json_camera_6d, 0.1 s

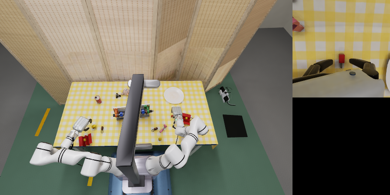R 242 156 1443, -20 46 87, -3 -89 46, 34, tips -7 72 134, -6 128 140, -14 89 85, -32 88 81, -51 93 79. L -450 221 1242, 31 32 90, 35 -91 21, 34, tips 13 67 134, 16 124 141, 20 86 84, 37 87 77, 56 94 73. Camera 1365, 1 -53 -85
{"right": {"position": [0.242, 0.156, 1.443], "rotation": [-0.978, -0.067, -0.196, -0.032, -0.888, 0.459], "gripper": 0.034, "thumb": [-0.007, 0.072, 0.134], "index": [-0.006, 0.128, 0.140], "middle": [-0.014, 0.089, 0.085], "ring": [-0.032, 0.088, 0.081], "little": [-0.051, 0.093, 0.079]}, "left": {"position": [-0.450, 0.221, 1.242], "rotation": [-0.886, -0.248, 0.393, 0.348, -0.913, 0.210], "gripper": 0.034, "thumb": [0.013, 0.067, 0.134], "index": [0.016, 0.124, 0.141], "middle": [0.020, 0.086, 0.084], "ring": [0.037, 0.087, 0.077], "little": [0.056, 0.094, 0.073]}}

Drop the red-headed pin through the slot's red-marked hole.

{"right": {"position": [0.242, 0.160, 1.453], "rotation": [-0.981, -0.075, -0.180, -0.023, -0.871, 0.490], "gripper": 0.031, "thumb": [-0.007, 0.072, 0.134], "index": [-0.006, 0.128, 0.140], "middle": [-0.014, 0.089, 0.085], "ring": [-0.032, 0.088, 0.081], "little": [-0.051, 0.093, 0.079]}, "left": {"position": [-0.449, 0.221, 1.242], "rotation": [-0.886, -0.247, 0.393, 0.348, -0.914, 0.210], "gripper": 0.037, "thumb": [0.013, 0.068, 0.134], "index": [0.016, 0.123, 0.141], "middle": [0.020, 0.086, 0.084], "ring": [0.037, 0.087, 0.077], "little": [0.056, 0.094, 0.073]}}
